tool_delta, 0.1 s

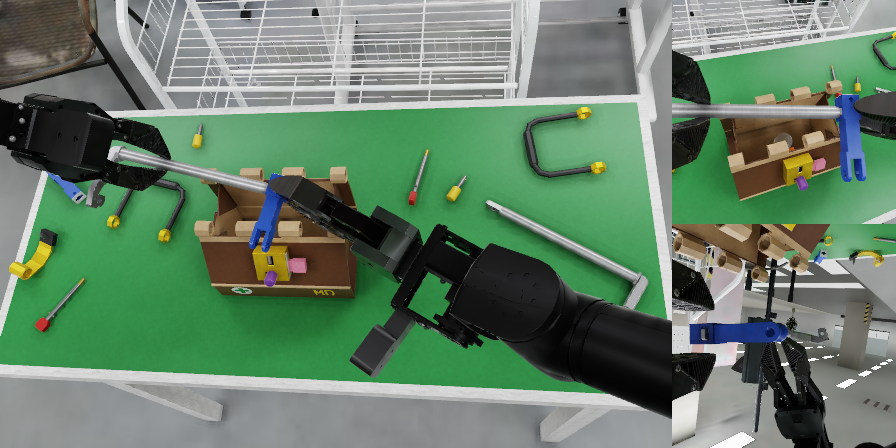R -163 631 338, -83 -5 55, -4 -99 -15, 36. L -318 620 383, 36 90 25, -31 37 -88, 14. Camera 915, -15 90 41, 99 16 0

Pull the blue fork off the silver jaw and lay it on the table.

R500500500500500500496 L500500500500500500486
